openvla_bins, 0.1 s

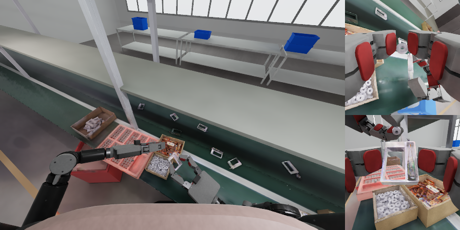R 13 268 683, -72 -57 41, 69 -48 55, 33. L -58 176 683, 82 2 57, 57 -9 -82, 22. Base. Camera 896, 1 -69 -73

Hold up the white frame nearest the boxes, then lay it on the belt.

126 127 125 129 126 126 57 129 128 127 128 128 128 53 128 128 128
